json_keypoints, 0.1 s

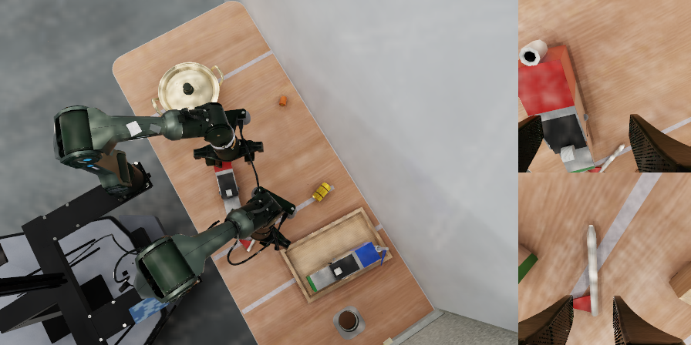R 231 -158 45, -19 -13 -97, 52 -86 1, 30. L 273 33 116, 6 -19 -98, 90 -42 13, 68. Camera 213 -201 1102, 10 18 -98, 87 -49 0
{"right": {"points": [253.8, -142.3, 161.6, 218.0, -136.6, 44.6, 243.6, -179.2, 45.2]}, "left": {"points": [266.0, 56.4, 233.2, 312.5, 14.8, 121.5, 233.0, 51.5, 109.7]}}

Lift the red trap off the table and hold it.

{"right": {"points": [253.7, -145.9, 164.9, 218.6, -138.4, 47.6, 244.2, -182.4, 48.2]}, "left": {"points": [249.9, 70.0, 225.8, 290.7, 47.3, 106.5, 204.9, 72.5, 105.9]}}
